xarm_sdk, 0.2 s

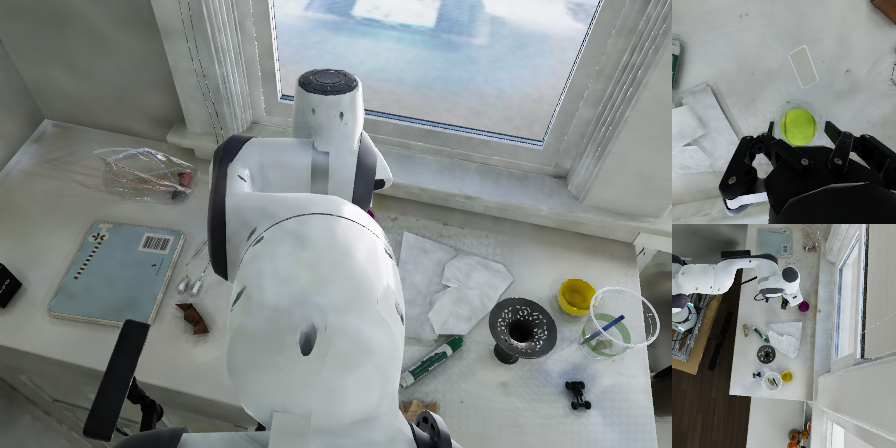R 546 228 36, -4 1 -100, -1 100 1, 88. Camera 124 8 761, 54 25 -80, 44 -90 1
arm.set_servo_cartesian([546.5, 227.9, 35.7, 179.3, -2.1, -179.5])
arm.set_gripper_position(850)

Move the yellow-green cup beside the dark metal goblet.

arm.set_servo_cartesian([549.7, 226.5, 27.6, 179.8, 0.1, -179.5])
